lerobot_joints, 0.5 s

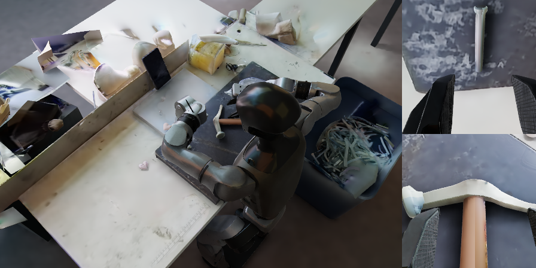R joints 8 -71 -4 -33 58 37 17, 245 -163 105, 56 52 -65, 67 -75 -2, 55. L joints -99 26 -87 5 -14 73 -76, 281 37 104, -1 12 -99, -100 8 2, 36. Camera -170 455 1132, 35 -39 -85, -74 -67 0
{"right_j1.pos": 7.6, "right_j2.pos": -70.8, "right_j3.pos": -3.6, "right_j4.pos": -32.5, "right_j5.pos": 58.3, "right_j6.pos": 36.6, "right_j7.pos": 17.1, "right_grip.pos": 66, "left_j1.pos": -99.0, "left_j2.pos": 25.6, "left_j3.pos": -87.1, "left_j4.pos": 5.3, "left_j5.pos": -13.9, "left_j6.pos": 72.6, "left_j7.pos": -76.0, "left_grip.pos": 44}

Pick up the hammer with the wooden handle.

{"right_j1.pos": 7.7, "right_j2.pos": -70.9, "right_j3.pos": -3.6, "right_j4.pos": -32.4, "right_j5.pos": 58.4, "right_j6.pos": 36.5, "right_j7.pos": 17.1, "right_grip.pos": 67, "left_j1.pos": -99.3, "left_j2.pos": 25.6, "left_j3.pos": -87.1, "left_j4.pos": 5.3, "left_j5.pos": -13.9, "left_j6.pos": 72.6, "left_j7.pos": -76.0, "left_grip.pos": 44}
